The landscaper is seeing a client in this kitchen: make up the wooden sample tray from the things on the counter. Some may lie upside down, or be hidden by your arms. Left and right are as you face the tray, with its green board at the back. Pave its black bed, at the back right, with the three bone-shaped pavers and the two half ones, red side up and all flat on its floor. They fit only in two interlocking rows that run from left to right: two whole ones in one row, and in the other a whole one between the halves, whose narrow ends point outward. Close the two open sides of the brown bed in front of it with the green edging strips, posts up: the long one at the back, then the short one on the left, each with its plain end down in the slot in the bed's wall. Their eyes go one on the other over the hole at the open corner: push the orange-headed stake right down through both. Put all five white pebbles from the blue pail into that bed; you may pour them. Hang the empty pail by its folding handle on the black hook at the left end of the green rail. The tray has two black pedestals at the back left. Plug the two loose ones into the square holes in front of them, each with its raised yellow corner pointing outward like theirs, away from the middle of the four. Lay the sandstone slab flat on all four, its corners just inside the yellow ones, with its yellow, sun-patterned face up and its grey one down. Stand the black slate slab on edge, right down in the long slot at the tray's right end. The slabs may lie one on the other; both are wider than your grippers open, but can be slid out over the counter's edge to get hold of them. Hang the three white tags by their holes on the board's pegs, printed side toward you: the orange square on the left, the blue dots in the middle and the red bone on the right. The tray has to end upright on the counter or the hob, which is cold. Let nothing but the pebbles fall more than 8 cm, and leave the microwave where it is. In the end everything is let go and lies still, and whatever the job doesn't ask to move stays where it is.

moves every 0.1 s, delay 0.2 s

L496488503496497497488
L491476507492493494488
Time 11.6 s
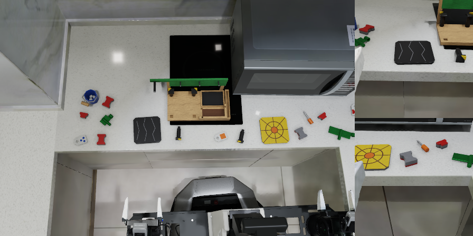C574 R640791269501505600600504499101 L475785263502498600600500498101

L486462520488488491493
L484455530485486489500
L482458543483484489500
L483462550485484490500
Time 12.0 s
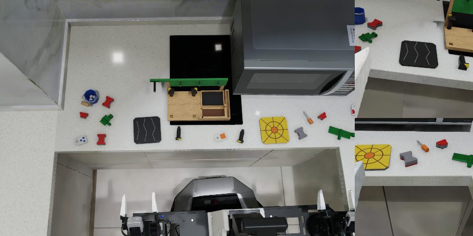C574 R640791269501505600600504499101 L470772268488511599598488513089

L483475558485485492500
L485482562487486493500
L482493564487484494500
L483499565488485495500
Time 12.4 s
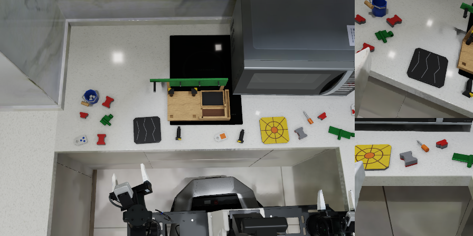C574 R640791269501505600600504499101 L463759289471531591591479536089

L484509566489486496500
L484515565490486497500
L484524562491486498500
L485528560491487499500
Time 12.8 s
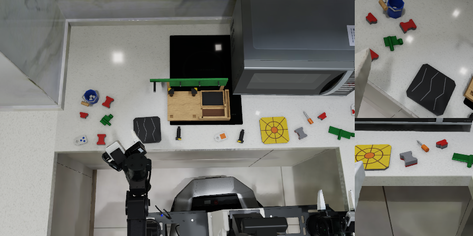C574 R640791269501505600600504499101 L456760314456545578580479556089

L485536557491488499500
L485540555492488500500
L485546550493488500500
L485550547493488501500
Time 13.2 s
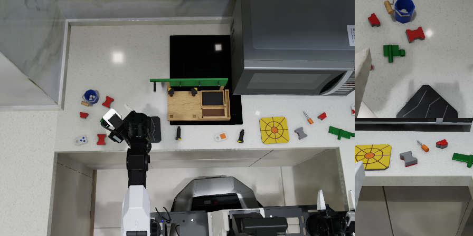C574 R640791269501505600600504499101 L449772335445553565568484571089

L485555541493489501500
L486558538493489501500
L485560532494489502500
L485562529494490503500
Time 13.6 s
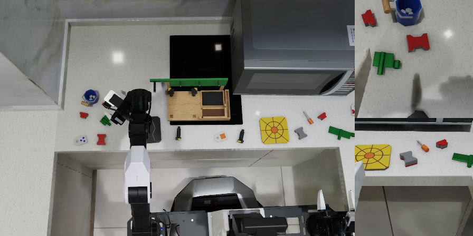C574 R640791269501505600600504499101 L443791352436557551556490582089

L486562522495491503500
L486560518495492503500
L487545511497494502500
L487532506498496501500
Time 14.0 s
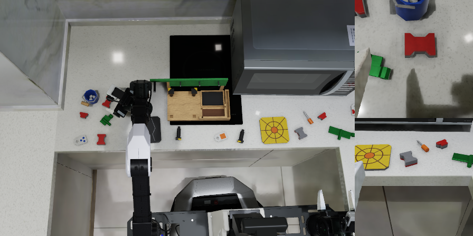C574 R640791269501505600600504499101 L438813362428558539546497589089

L486521503499497501500
L486514503
L490508501
L495506499
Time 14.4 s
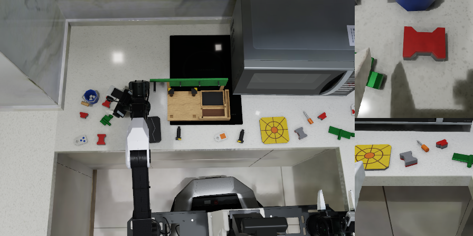C574 R640791269501505600600504499101 L434822363427558536543499590089

L498504499
L498503500
L498503500
L498504499
L498503499
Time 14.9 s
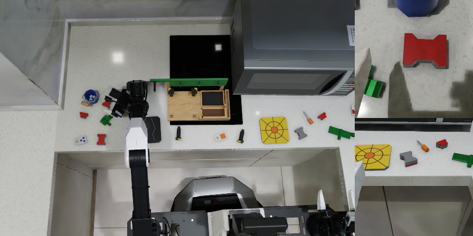C574 R640791269501505600600504499101 L433823363426558535543499590089

hold
hold
hold
hold
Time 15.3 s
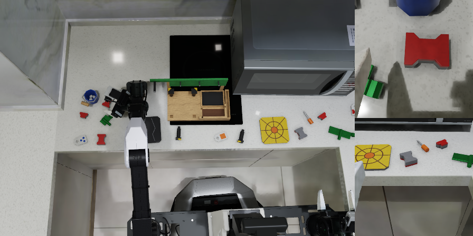C574 R640791269501505600600504499101 L433824363426558535542500591089

hold
L496507501500500500481
L491515503500501500481
L490518502500501500490
L491518501
L494514502
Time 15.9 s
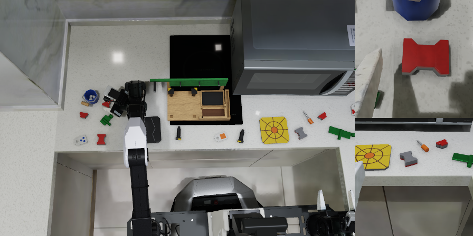C574 R640791269501505600600504499101 L430827364426556536543499590071

L495511503
L498507502
L500502501
hold
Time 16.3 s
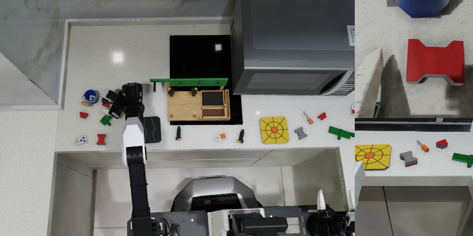C574 R640791269501505600600504499101 L428832364426557535543500590070

L501499501
L501499501
L501498501
hold
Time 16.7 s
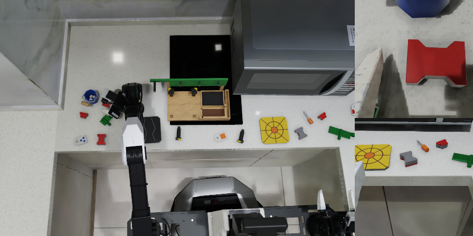C574 R640791269501505600600504499101 L428832365426557535543500590070

hold
L500500500500500500460
L500500500499500500460
L500500500500500500460
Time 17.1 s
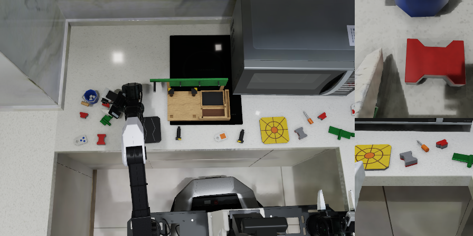C574 R640791269501505600600504499101 L428832365426557536543500590055

L500500501500500500460
L500500500500500500460
L500500500500500500460
hold
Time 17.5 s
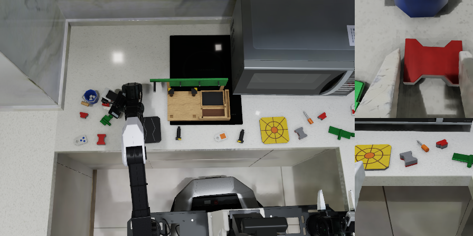C574 R640791269501505600600504499101 L428832365426557536543500590043

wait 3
L502487498
L504474497
L517462485501505500490
L529456475502509500490
L540459466501511500490
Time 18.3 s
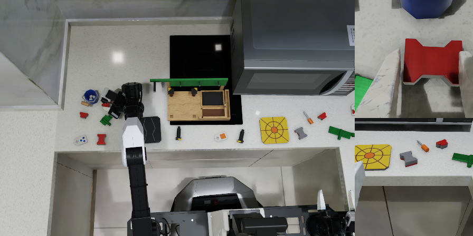C574 R640791269501505600600504499101 L429826362427558536544501590043

L546464465500512500490
L553472470499514500490
L559476476500516500490
L565482484500519500490
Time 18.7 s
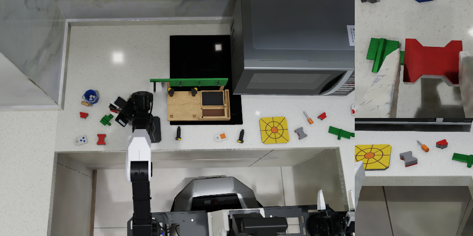C574 R640791269501505600600504499101 L446811350433558547558501582043

L566486489500520500490
L567490493501519500490
L568493495501519500490
L569496500500520500490
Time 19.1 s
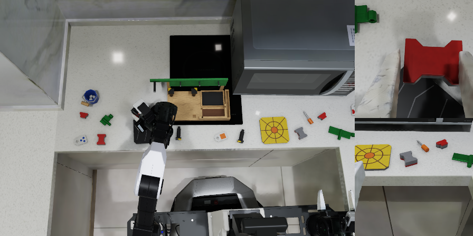C574 R640791269501505600600504499101 L471806346447558562577501564043

L569496504500520500490
L568498508501520500490
L569500511501520500490
L567507516501519500490
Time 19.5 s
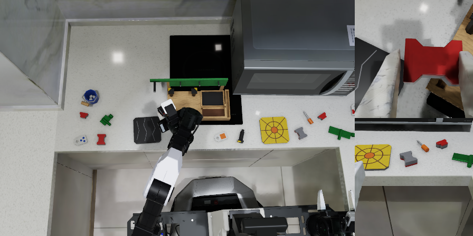C574 R640791269501505600600504499101 L497804348466557575591501541043

L565510521501518500490
L558517530501516500490
L552522537501514500490
L543526539501511500490
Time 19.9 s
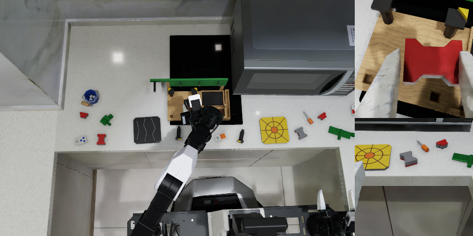C574 R640791269501505600600504499101 L522807357486557581599501516043

L537526538501510500490
L522523525501507500490
L507521512
L500518504
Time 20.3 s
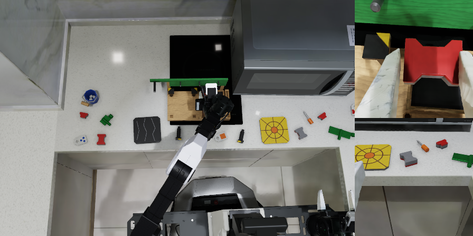C574 R640791269501505600600504499101 L535817371497556583600502502043

L499513503
L499508501
L499504500
L499503500
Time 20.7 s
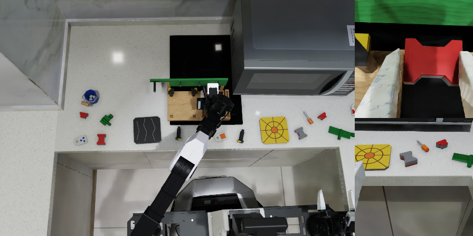C574 R640791269501505600600504499101 L536821372498555583600501501043

hold
hold
hold
hold
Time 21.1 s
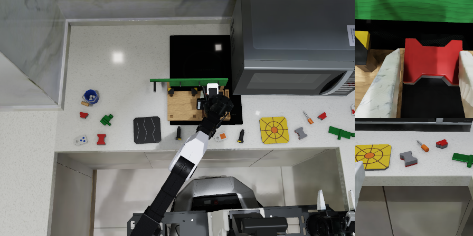C574 R640791269501505600600504499101 L536822372498555583600502501043

hold
L500503498
L501505496499500500490
L501505496
L501505497
L501508498
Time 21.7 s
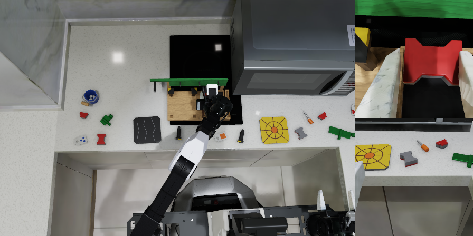C574 R640791269501505600600504499101 L535823372498555583600502501043

L500507499
L500507499
L501506499
L501506499
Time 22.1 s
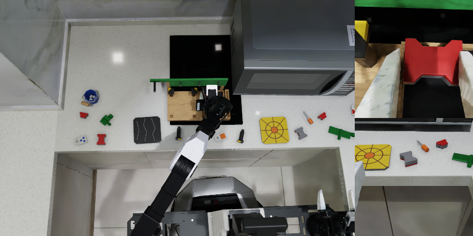C574 R640791269501505600600504499101 L535825372498556583600502501043

L500506499
L500506499
L500504499
L499503500
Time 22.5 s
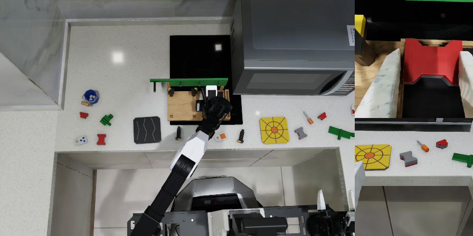C574 R640791269501505600600504499101 L535827372498556583600502501043

L498501502
L497500503
L498501502
L498502501
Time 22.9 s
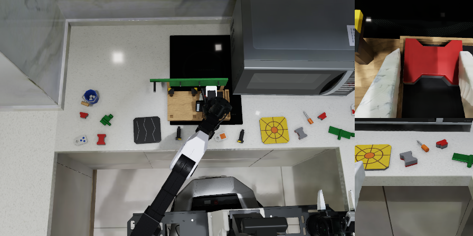C574 R640791269501505600600504499101 L535828372498556583600502501043

L499502501
L499502500
L499502500
L499502500
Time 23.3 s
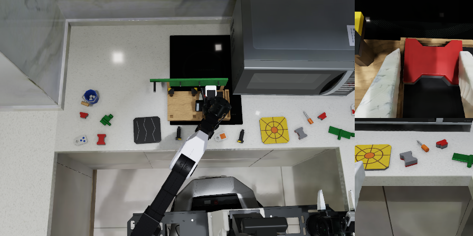C574 R640791269501505600600504499101 L535828372499556583600501501043

L499502500
L499502500
L499502500
L499502500
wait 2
L499501500499500500514
L499501500499500500511
L499501500500500500509
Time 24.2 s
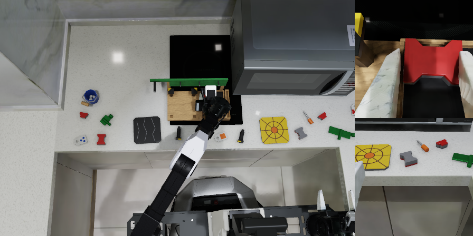C574 R640791269501505600600504499101 L535828372499556583600501501044

L501498500
L502496500
L502496500
L502497500
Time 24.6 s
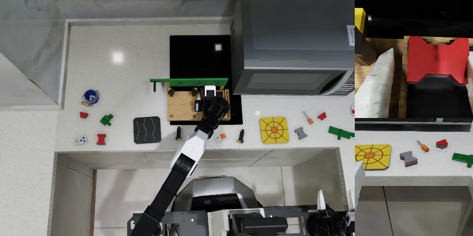C574 R640791269501505600600504499101 L534829372498557582600502501053

hold
L501493496
L501487492
L501478489
L501474486
L501484490
L501494496
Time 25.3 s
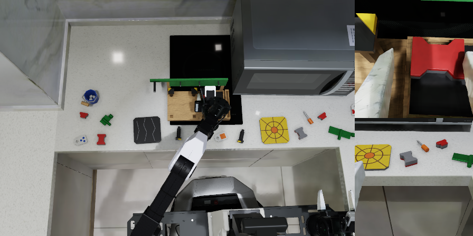C574 R640791269501505600600504499101 L534823369498556583600502501053

hold
L500503498
L500503499
L500503499
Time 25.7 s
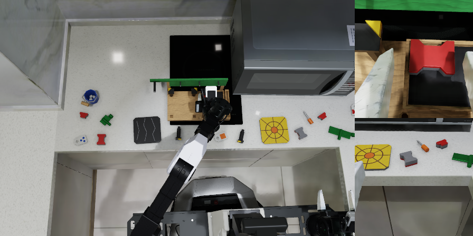C574 R640791269501505600600504499101 L534820368498555583600501501053

L500502499
hold
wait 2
L487500495498494500535
L475500490497489499535
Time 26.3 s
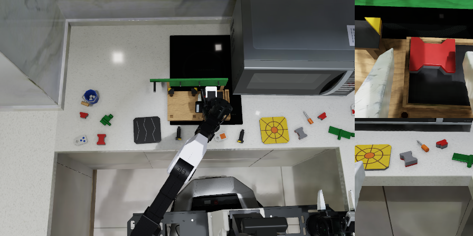C574 R640791269501505600600504499101 L534820368498556583600501501053

L458499484495482498521
L447493482496477497500
L439493480496474498500
L438495479496474498500
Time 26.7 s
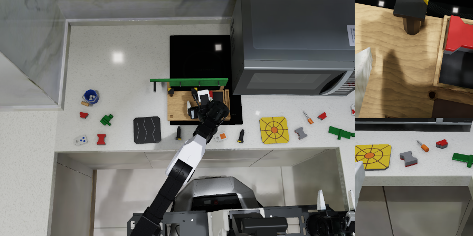C574 R640791269501505600600504499101 L521822361481562576597499525088

L438496478497474499500
L437496478498474500500
L438496478498474500500
L438496477498474500500
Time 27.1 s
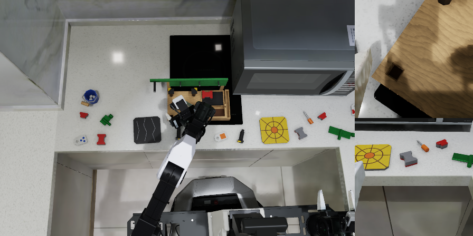C574 R640791269501505600600504499101 L497822352456565561580499559088

L438496477499474501500
L437496477500475502500
L438497478500475502500
L438496477501475503500
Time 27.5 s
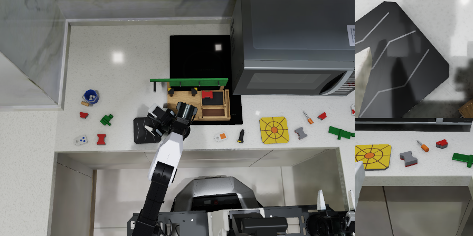C574 R640791269501505600600504499101 L473821342436566541554500584088

L438497477501476504500
L438497478501476504500
L441500479501478504500
L445500481501480504500
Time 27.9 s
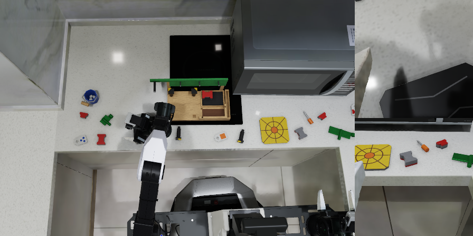C574 R640791269501505600600504499101 L449820331423561517522501598088

L459503486501486503500
L470506491501492502500
L480509495501496501500
L485512497
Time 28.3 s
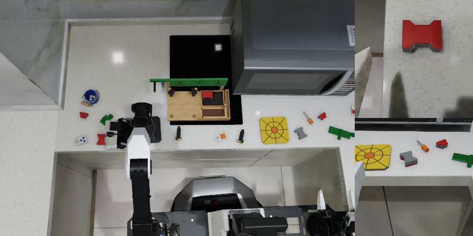C574 R640791269501505600600504499101 L432821325418558501501500600088

L492509498
L495503498
hold
hold
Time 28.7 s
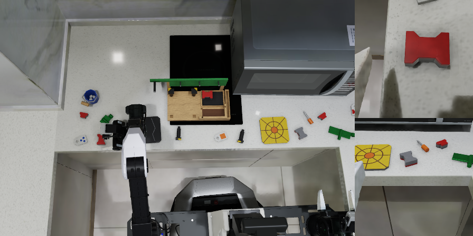C574 R640791269501505600600504499101 L429824324418557500500500600088

hold
hold
hold
hold
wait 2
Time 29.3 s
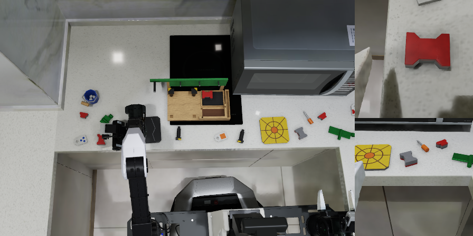C574 R640791269501505600600504499101 L429824324418557500500500600088

L495507500500500500481
L490514499500500499481
L489517496499500499491
L491517496
L493514498
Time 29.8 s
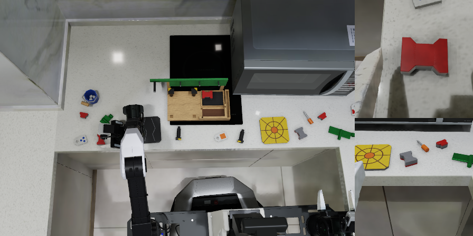C574 R640791269501505600600504499101 L426826325418557501501499600071

L494513498
L496509498
L499505498
L501502499
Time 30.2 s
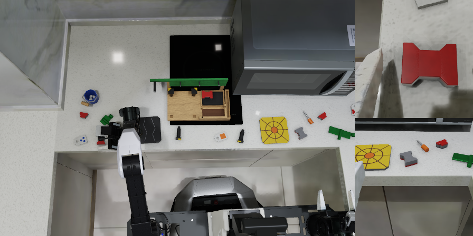C574 R640791269501505600600504499101 L423831324418557501501499600070

L501502499
L501502499
L501502499
hold
L500501500500500500460
L500501500500500500460
L500501500500500500460
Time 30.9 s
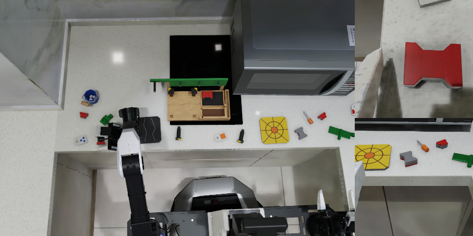C574 R640791269501505600600504499101 L423831324418557501501500600063

L500500500500500500460
L500500500500500500460
L500500500500500500460
hold
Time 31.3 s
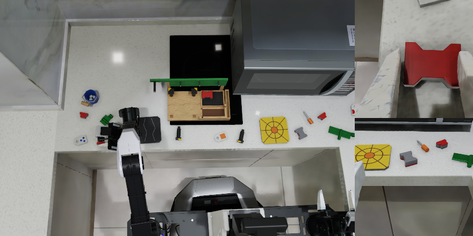C574 R640791269501505600600504499101 L423831324418557501501500600043

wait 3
L503489501
L505477501500501500490
L524472506501508499490
L543469513503515499490
L558475514501520499490
